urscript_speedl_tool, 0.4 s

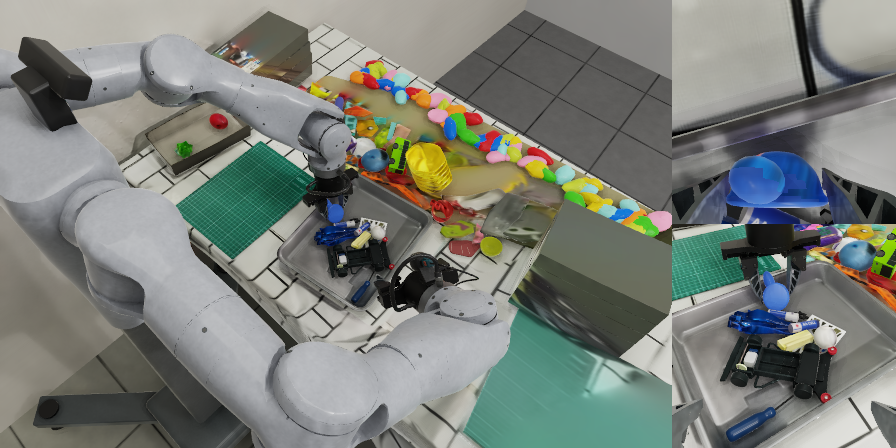R 117 862 488, -29 60 74, 93 1 37, 78. L -1 1026 735, 7 99 -10, 80 1 61, 43. Camera 1050, 0 82 57, 100 0 0

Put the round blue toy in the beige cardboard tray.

speedl(in_tool([0.000, 0.000, 0.000, 0.00, 0.00, 0.00]), a=5) # right
rq_move(0) # right
speedl(in_tool([-0.002, -0.008, -0.151, 0.03, 0.08, -0.04]), a=5) # left
rq_move(255) # left
